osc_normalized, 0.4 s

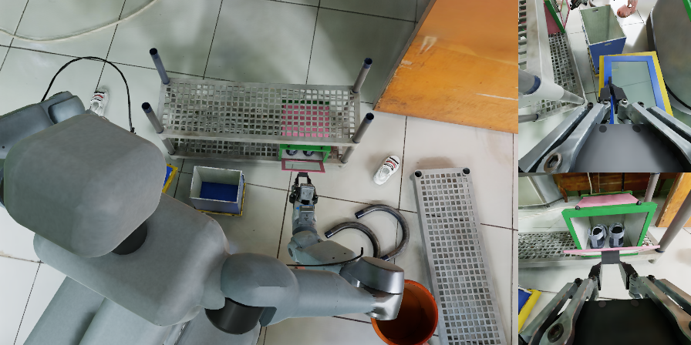R 438 -189 105, 80 36 -48, 41 -91 0, 30. L 224 259 220, 6 -66 -75, -100 -9 0, 5. Camera 1 -248 1521, 26 13 -96, 46 -89 0

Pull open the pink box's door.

[-0.062, -0.031, -0.206, 0.025, -0.053, 0.002, 0.46, 0.144, -0.333, 0.282, -0.007, -0.004, 0.030, 1.00]
